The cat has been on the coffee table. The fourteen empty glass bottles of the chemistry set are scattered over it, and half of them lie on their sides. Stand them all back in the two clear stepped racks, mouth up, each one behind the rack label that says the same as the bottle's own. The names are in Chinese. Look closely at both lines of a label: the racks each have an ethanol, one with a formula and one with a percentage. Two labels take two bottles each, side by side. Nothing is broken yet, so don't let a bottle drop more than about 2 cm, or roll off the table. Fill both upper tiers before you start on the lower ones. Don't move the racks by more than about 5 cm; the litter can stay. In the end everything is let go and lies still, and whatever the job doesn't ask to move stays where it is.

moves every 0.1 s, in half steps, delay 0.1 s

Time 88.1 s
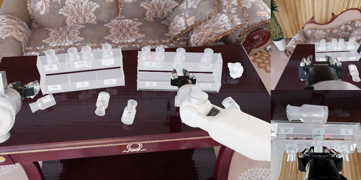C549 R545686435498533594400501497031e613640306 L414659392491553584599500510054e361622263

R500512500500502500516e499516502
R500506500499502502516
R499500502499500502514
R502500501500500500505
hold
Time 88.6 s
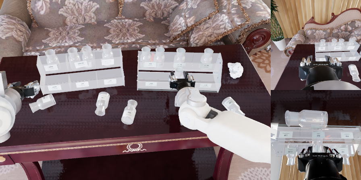C549 R545687435498533594400500498045e613642306 L414659392491553584599500510054e361622263

hold
hold
R502484483497500503500
R502464467495502506500
R503450457481506534500
R501450453467512559500
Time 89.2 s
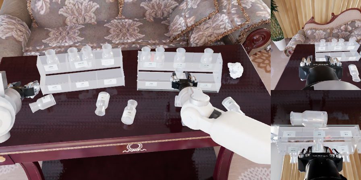C549 R545685429496542591401489501045e616640302 L414659392491553584599500510054e361622263

R521462460463520564500
R529482464461522564500
R544498461456530560508
R554500462453534557508e515512476
R546496463450540555506e505512491
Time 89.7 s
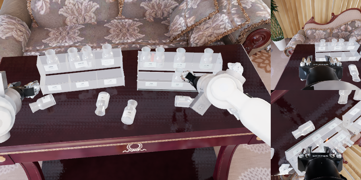C549 R552682417482570569427444538051e621639295 L414659392491553584599500510054e361622263

R546496466447544552500
R539494467444548549500
R543494469441554544500
R536496473442554537500
R531500477441554531500
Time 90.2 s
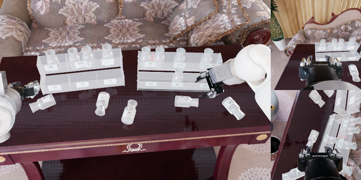C549 R562684405472590534480460589053e619638299 L414659392491553584599500510054e361622263

R519508487452544522500
R511514496463534513500e473470535
R504518498479520506500e484468518
R507514504493508499500
R503508503
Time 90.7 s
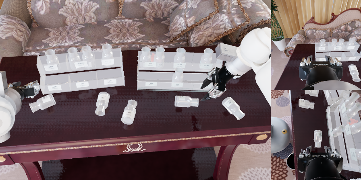C549 R564687403468593516508486599053e614634306 L414659392491553584599500510054e361622263

hold
hold
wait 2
R496514502
R490530505
R483554507
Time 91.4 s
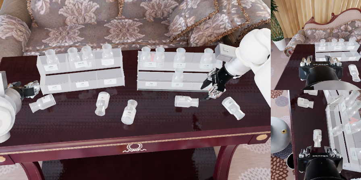C549 R563690404468593516508486599053e613634306 L414659392491553584599500510054e361622263

R478566510e493506508
R478564507e493500508
R486554507
R490534505
R494524500
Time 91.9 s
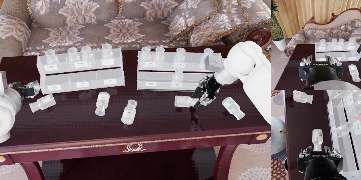C549 R559703406468594515508487599053e611636308 L414659392491553584599500510054e361622263

R497510500502500501460
R497504500502500501460
R498502499500500500460e500484500
R497500500500498500470e499482502
R503500500500498500470
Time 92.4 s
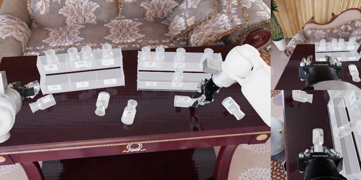C549 R558704406468593516508486599031e611636308 L414659392491553584599500510054e361622263

R502500501500500500470
hold
R500484500
R499468502
R484442510519486493490
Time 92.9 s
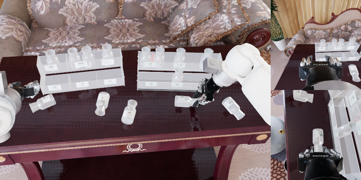C549 R558702406468593515508487599031e612634307 L414659392491553584599500510054e361622263

R471428518537472485490
R446430519552456474490
R429440523561448463490
R416452520559448453490
R415456519557450449490
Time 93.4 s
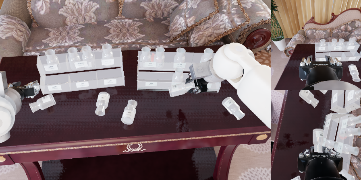C549 R548686415483585550465447578031e613628305 L414659392491553584599500510054e361622263

R411456521551452444490
R415458519548456438490
R415456522546462431490
R424462521543468429490
R426468521537472426490
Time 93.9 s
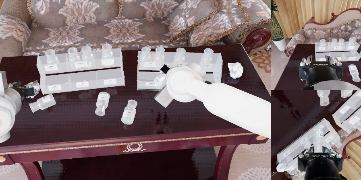C549 R528673423503557582414460531031e603620313 L414659392491553584599500510054e361622263

R441474523534478424490
R459486523526486440490e425478541
R480500523517494456490e443494530
R499508520508498475490
R499512513501500490490
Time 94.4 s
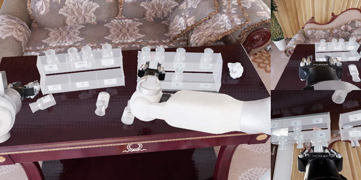C549 R518669428514534593401500515031e587613323 L414659392491553584599500510054e361622263

R506504508
R503502503
R504502501
R504502501
hold
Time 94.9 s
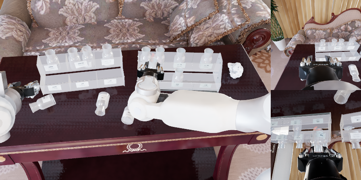C549 R519669429515534593401501516031e585613324 L414659392491553584599500510054e361622263

hold
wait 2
R499502510
R499504520
R500510527
R501516530
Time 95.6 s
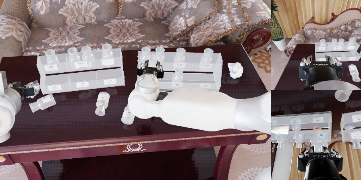C549 R518670433515534593401501516031e584614324 L414659392491553584599500510054e361622263

R501524520
R502530510
R500544503
R502554501
R500558500
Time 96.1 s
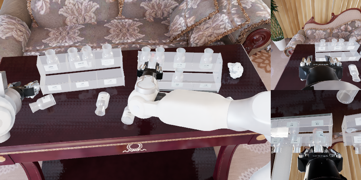C549 R518678436515534593401501516031e582618326 L414659392491553584599500510054e361622263

R500556500
R500540500
R501530498
R500514500502500501516
R500510500502498501516
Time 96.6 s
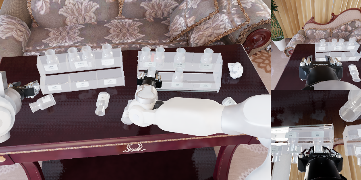C549 R519687436515534593401501516032e580622328 L414659392491553584599500510054e361622263

R500504500500500500514
R501504498500500500505
hold
R501504498
R501504498
hold
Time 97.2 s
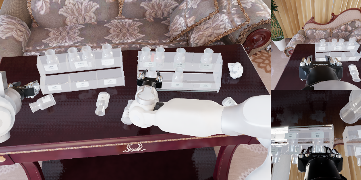C549 R519687436515534593401501516046e581622328 L414659392491553584599500510054e361622262

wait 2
R497482485 L499496502
R495464469 L499490502502502501500
R501448459497500500500 L495498503506518508500
R511444454496498502500 L490508502509532514500
R551452457496496502500 L479536497505536515500
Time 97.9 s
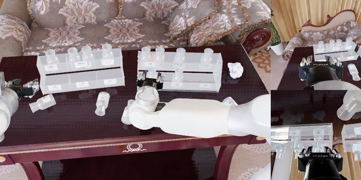C549 R520679428515535592401501515046e588618323 L414658393500549587600506497054e360625258

R584466459494496500500 L477546502506538518500
R604468453492498501500 L469558502497540521500
R601464447490496502500 L467564501489542525500
R604456444492496501508 L465550504482532524500
R608456443492496501508e601516386 L469542502479524521500
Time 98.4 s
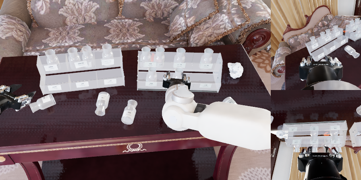C549 R545671416511542590401501512048e610614303 L409672393522556580588524459054e359630250

R607456444490496502506e595532378 L483520507484518515500
R607454447492498503500 L485516505485510511500
R601450447495496503500 L488516505483514514500
R600454446493496502500 L488520505477518517500
R572464457493498502500 L482528506465526522500e524414579
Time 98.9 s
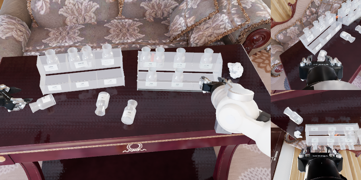C549 R572662401507551586400502507053e629620275 L406678393525572564576526440054e362622260

R543472469 L479534506454534526500e546384609
R517484480 L471530512459528526500
R508492488 L476532516466522521500
R500494494 L485532511480514514500
R501496498 L490522512492504506500e530472536
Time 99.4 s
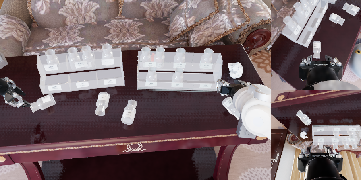C549 R578659396506552585400501507053e633625264 L405687394522592531553515417054e371604281

R500496500 L495514503e517480514
R500496500 L495502503
L499496502
R500496500 L502498501
hold
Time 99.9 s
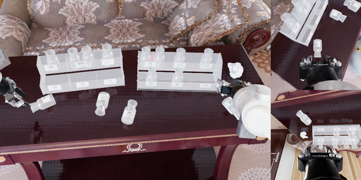C549 R578658396506552585400501507053e633625264 L404688394522593529553513417054e374602285

hold
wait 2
L502516507
L505530512500502500500
L508550515
L511560520
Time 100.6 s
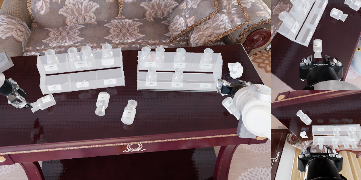C549 R578658396506552585400501507053e633625264 L405694397522593529553514416054e375603288

L511560518e520504535
L510550516e522500532
L502532510
L502522504
L502508504500500500460
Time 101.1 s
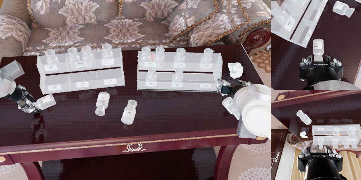C549 R578658396506552585400501507053e633625264 L407705400522593529553514416054e378604293

L500504503500502500460
L500500503500502500460
L500500500500500500467
L500500500502500501467
L498500499500500500467
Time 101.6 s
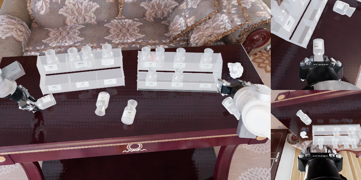C549 R578658396506552585400501507053e633625264 L408706401522593529552514416035e379605294

hold
L497484500
L500466500
L506440511517520517490
L511426518533538532490
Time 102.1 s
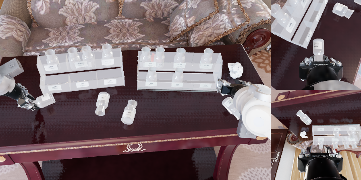C549 R578658396506552585400501507053e633625264 L406699401518593532546521414035e379602292

L530434521540552543490
L530452521544558554490
L538460520538558560490
L540460521534554564490
L539458526532552570490
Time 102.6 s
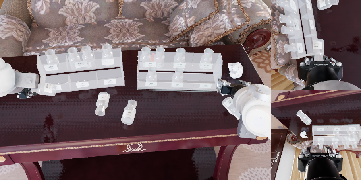C549 R578658396506552585400501507053e633625264 L412684410497578562481561423035e382590287

L533462523528546575490
L533462523523542578490
L531462522520538581490
L526464525517532584490
L522472524513526586490
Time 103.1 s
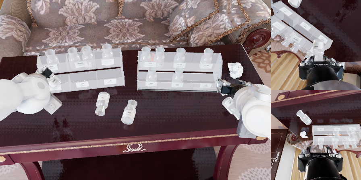C549 R578658396506552585400501507053e633625264 L418672418475551583418534454034e402577296

L513486525509518569490
L504498522504510554490
L497500519502504531490
L501498517502502513490e483522514
L495498509e462520504
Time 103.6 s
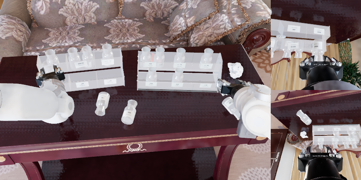C549 R578658396506552585400501507053e633625264 L420670423465534588407498464034e424573306

L497502503
hold
hold
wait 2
L499500510
L497502521
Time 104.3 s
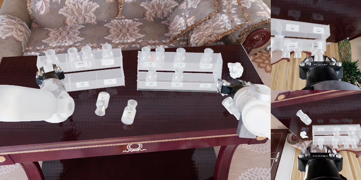C549 R578658396506552585400501507053e633625264 L420671424465534587407499463034e419576308

L496508529e471528512
L497514531500500497490e464536514
L493526520
L498526511
L499542504
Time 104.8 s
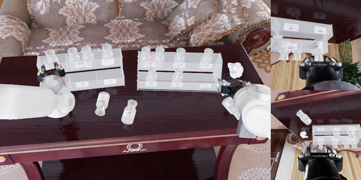C549 R578658396506552585400501507053e633625264 L419676429465535587407500463034e415583311

L500556503e478548523
L500562500e473554522
L497560497
L500540500
L500528500
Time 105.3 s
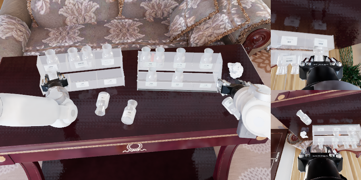C549 R578658396506552585400501507053e633625264 L419690429465535587407500463034e412593316

L503512503502502501516e476526500
L502506501500502500516e469524497
L496504499500498497514
L500502500500500500505
hold
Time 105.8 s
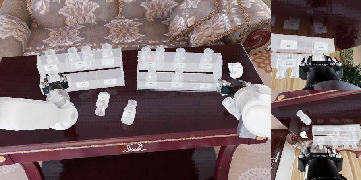C549 R578658396506552585400501507053e633625264 L419691430466534588407500464049e409595316

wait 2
L506482484
L512464471497500500500
L528454458485506495500
L536460449474510493500e449450437
L561476445468516491500e456460444
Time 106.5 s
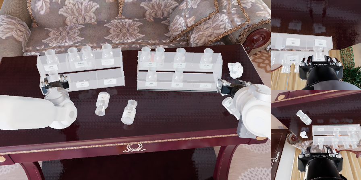C549 R578658396506552585400501507053e633625264 L423684422470544584406497467049e406588310

L584502440465518488500
L600504433458524487508
L604498426454528486508
L603486427453528483506
L604492426453528483500
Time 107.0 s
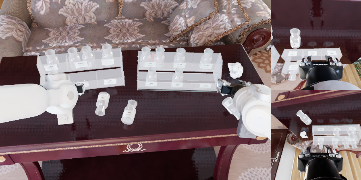C549 R578658396506552585400501507053e633625264 L449686402494578562400500491056e401580300

L591492444458528482500
L582498452459528480500
L549506477472518486500
L527512497485512493500
L511516502493506496500
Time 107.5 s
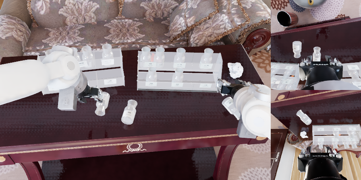C549 R578658396506552585400501507053e633625264 L466687391516593534401513510056e402580300

L505512507
L503504503
hold
hold
hold
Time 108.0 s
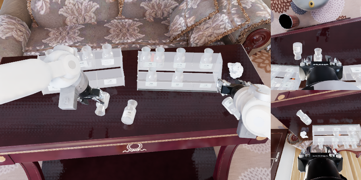C549 R578658396506552585400501507053e633625264 L466689391516593533401514510056e403582303

L505514507
L506530511
L509552514
L511564520
L510562519
L507552517
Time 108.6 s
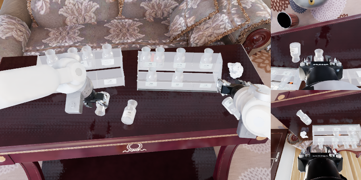C549 R578658396506552585400501507053e633625264 L469701395516593533401514510056e406586309

L502534513
L502522507e516502512
L500508506500500500460e515494505
L499502502500500500460
L496500502500500500460
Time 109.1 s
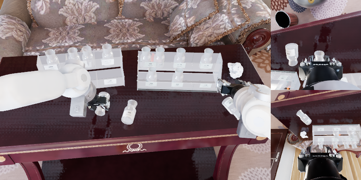C549 R578658396506552585400501507053e633625264 L470706397516593533401514510035e409589312

L497500500500500500466
L497500500500500500466
L498500499500500500466
L499484502
L499466502
L504444514506472481490
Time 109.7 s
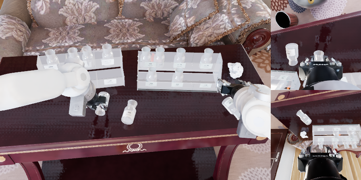C549 R578658396506552585400501507053e633625264 L470703397516593532402514511035e406589310

L507434522511446462490
L506446524510436448490
L512460523511434438490
L510468528507434434490
L515472526502436430490
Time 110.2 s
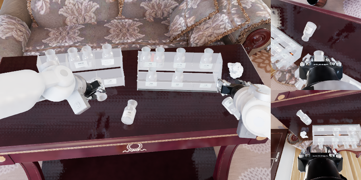C549 R578658396506552585400501507053e633625264 L472689406533576556429559461035e394594303

L515468534499436428490
L515470532496438425490
L514466536495440424490
L514466536490442426490
L513466537489442427490
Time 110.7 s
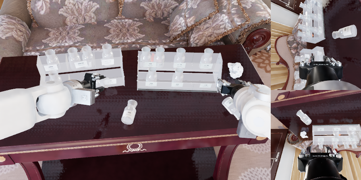C549 R578658396506552585400501507053e633625264 L474681416538553576514578438035e383612302

L514464536490444426490
L512468535489444427490
L511468533488444426490e520552528
L515470534492448427490e529544533
L511474536492448430490
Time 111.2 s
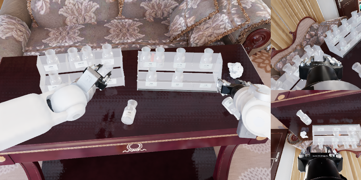C549 R578658396506552585400501507053e633625264 L476672426525538589585535461035e385629308

L506488529493458441490
L506490529498466451490
L499500523498480472490e521502518
L503504515499494489490e514480512
L496496510
